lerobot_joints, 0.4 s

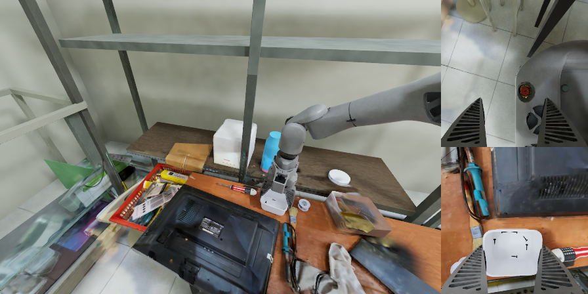R joints 52 -38 -133 -87 1 18 53, 511 -196 45, 0 0 -100, 45 89 0, 109. L joints 95 5 -5 -122 -3 69 -5, 141 279 -213, 14 0 -99, 0 -100 0, 119. Base. Camera 49 26 657, 81 0 -59, 0 -100 0
{"right_j1.pos": 51.7, "right_j2.pos": -37.5, "right_j3.pos": -133.3, "right_j4.pos": -86.8, "right_j5.pos": 0.5, "right_j6.pos": 17.8, "right_j7.pos": 53.0, "right_grip.pos": 91, "left_j1.pos": 94.6, "left_j2.pos": 5.5, "left_j3.pos": -5.2, "left_j4.pos": -122.1, "left_j5.pos": -2.9, "left_j6.pos": 69.4, "left_j7.pos": -4.7, "left_grip.pos": 99, "forward.pos": 0.0, "left.pos": 0.0, "turn_left.pos": 0.0}

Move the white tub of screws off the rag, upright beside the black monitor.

{"right_j1.pos": 51.7, "right_j2.pos": -37.5, "right_j3.pos": -133.3, "right_j4.pos": -86.7, "right_j5.pos": 0.1, "right_j6.pos": 18.1, "right_j7.pos": 52.9, "right_grip.pos": 100, "left_j1.pos": 94.6, "left_j2.pos": 5.5, "left_j3.pos": -5.2, "left_j4.pos": -122.1, "left_j5.pos": -2.9, "left_j6.pos": 69.4, "left_j7.pos": -4.7, "left_grip.pos": 99, "forward.pos": 0.0, "left.pos": 0.0, "turn_left.pos": 0.0}
